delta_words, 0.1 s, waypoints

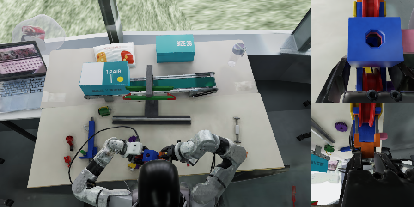R 11 867 211, -65 76 9, -18 -4 -98, 17. L -51 971 217, 81 56 -17, -18 -3 -98, 50. Camera 1063, -1 90 45, 100 2 0

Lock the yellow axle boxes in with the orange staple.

R right 3 down 11 near 2 tipaway 0 close 17 L right 0 tipaway 0 close 42
